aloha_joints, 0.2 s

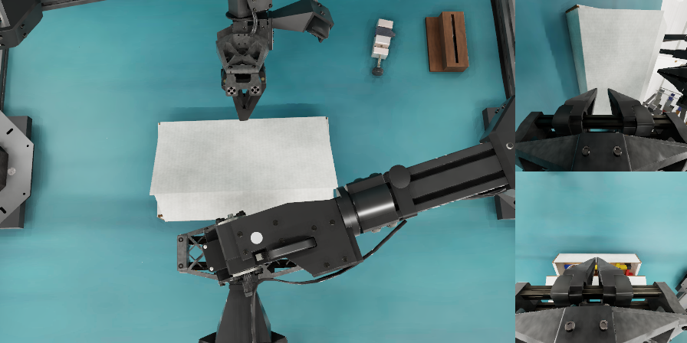R joints 16 32 -26 0 84 -74, -142 21 136, 0 -1 -100, -1 100 -1, 0. L joints 24 32 -12 -36 88 31, 72 20 108, -64 -1 -77, -77 -1 64, 19. Camera -166 4 766, 21 0 -98, -2 -100 0
[0.426, 0.563, -0.204, -0.630, 1.539, 0.547, 0.30, 0.273, 0.564, -0.455, 0.002, 1.467, -1.294, 0.00]

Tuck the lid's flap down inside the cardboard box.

[0.425, 0.562, -0.196, -0.631, 1.538, 0.546, 0.30, 0.273, 0.564, -0.455, 0.002, 1.467, -1.294, 0.00]
